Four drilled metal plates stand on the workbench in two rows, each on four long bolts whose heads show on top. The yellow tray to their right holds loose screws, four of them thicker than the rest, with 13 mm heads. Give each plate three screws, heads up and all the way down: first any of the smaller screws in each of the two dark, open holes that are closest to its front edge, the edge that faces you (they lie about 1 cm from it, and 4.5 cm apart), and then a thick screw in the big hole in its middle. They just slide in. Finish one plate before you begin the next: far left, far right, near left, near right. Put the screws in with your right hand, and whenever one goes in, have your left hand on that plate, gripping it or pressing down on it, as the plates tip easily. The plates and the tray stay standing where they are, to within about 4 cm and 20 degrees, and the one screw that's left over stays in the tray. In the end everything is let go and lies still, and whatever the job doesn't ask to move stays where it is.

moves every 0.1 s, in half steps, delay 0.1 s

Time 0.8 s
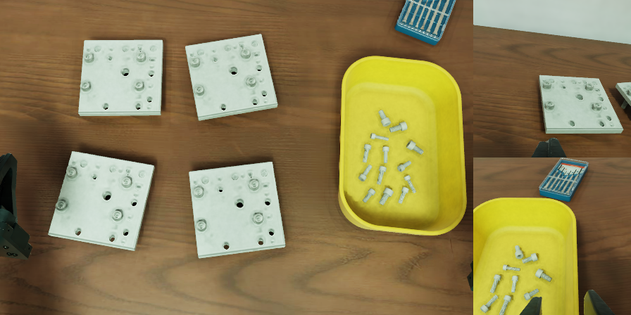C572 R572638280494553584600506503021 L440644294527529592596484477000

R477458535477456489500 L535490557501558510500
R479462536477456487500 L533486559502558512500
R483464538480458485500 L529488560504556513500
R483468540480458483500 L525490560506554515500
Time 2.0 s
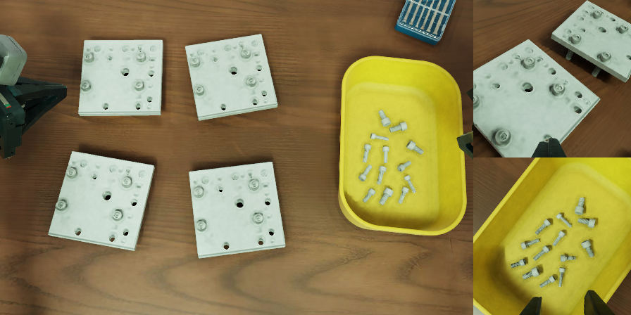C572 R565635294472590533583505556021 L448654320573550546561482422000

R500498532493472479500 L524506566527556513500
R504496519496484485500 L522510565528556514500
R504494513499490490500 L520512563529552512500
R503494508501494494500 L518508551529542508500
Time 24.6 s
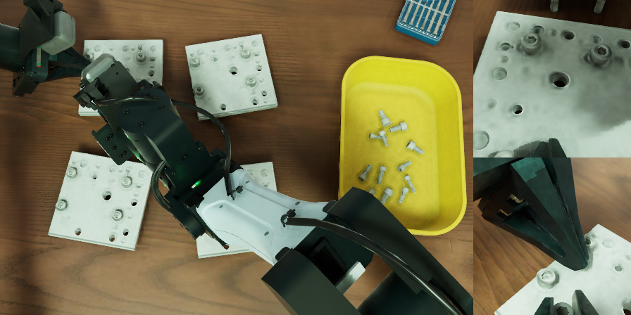C572 R457666321437542565571499570009 L452672334580560505510495401000

R500496502 L493532489493502507500
R500496502 L493532489493502507500
R500494502 L493532489493502507500
R500496502 L493532489493502507500
R500494502 L493532489493502507500
R500494502 L493532489493502507500
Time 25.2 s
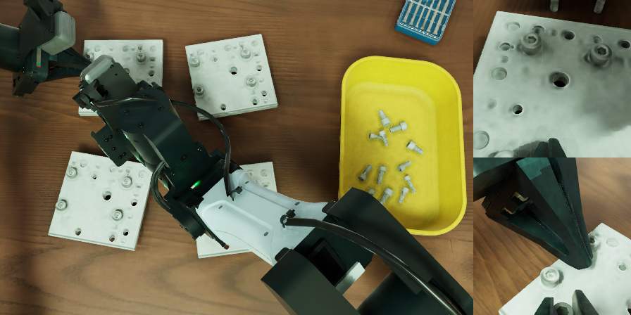C572 R457666321437542565571499570009 L452672334580560505510495401000

R500494502 L493532489493502507500
R500494502 L493532489493502507500
R500494502 L493532489493502507500
R500494502 L493532489493502507500
R500494502 L493532489493502507500
R498494502 L493532489493502507500
R498494502 L493532489493502507500
R498494502 L493532489493502507500
R498494502 L493532489493502507500
R494494497500496502500 L493532489493502507500
R491494495500494502500 L493532489493502507500
R493500495500494502500 L493532489493502507500
R494506499 L493532489493502507500
R496514499 L493532489493502507500
R498520500498498500500 L493532489493502507500
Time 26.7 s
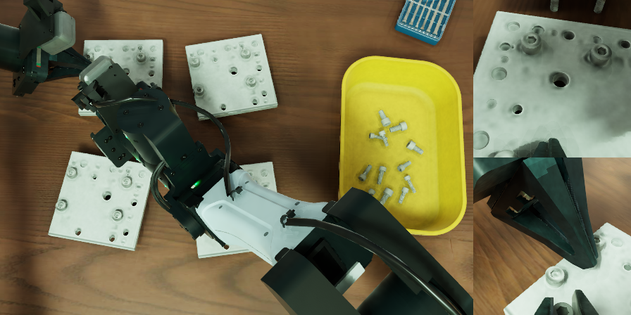C572 R457666321435542564570500571009 L452672334580560505510495401000

R500528500 L493532489493502507500
R500534498497500496500 L493532489493502507500
R500534498 L493532489493502507500
R500530500 L493532489493502507500
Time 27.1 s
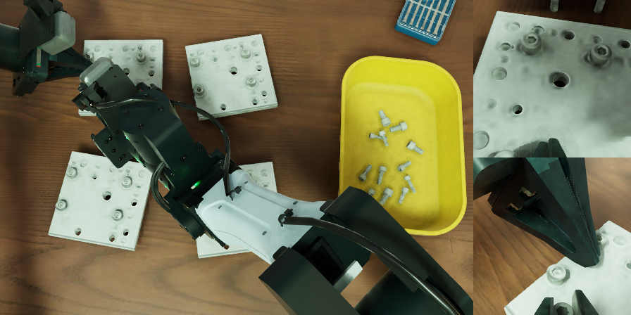C572 R457667320435543563570500571009 L452672334580560505510495401000

R500532500 L493532489493502507500
R500532500 L493532489493502507500
R498532500 L493532489493502507500
R498526502 L493532489493502507500
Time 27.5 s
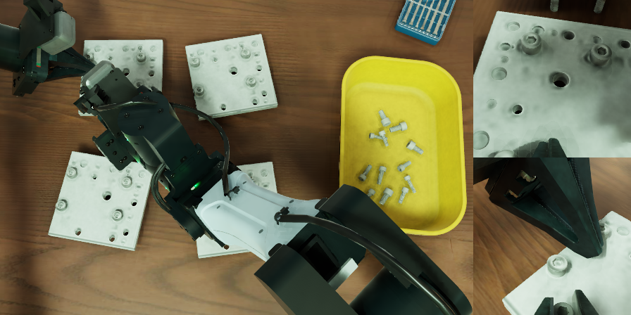C572 R457669320436544563570500571009 L452672334580560505510495401000

R498526502500498500500 L493532489493502507500
R500524500 L493532489493502507500
R502524498496500498500 L493532489493502507500
R502524498 L493532489493502507500
